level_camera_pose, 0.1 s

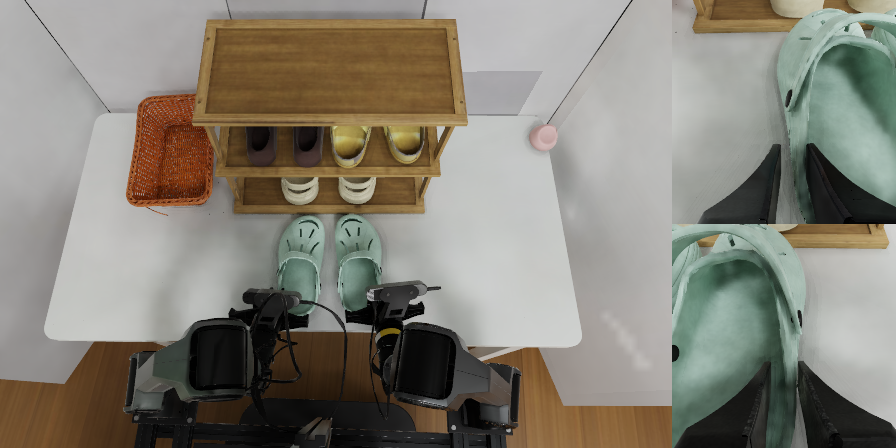R 83 987 235, -12 60 79, 99 6 11, 18. L -141 986 226, 10 61 78, 99 -4 -10, 19. Camera 1021, -1 93 37, 100 1 0
R521747309488560579599506511018 L465746306510561578599496490019

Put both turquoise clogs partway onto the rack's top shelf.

R521747309488560579599506511000 L466746307511561578599494490000
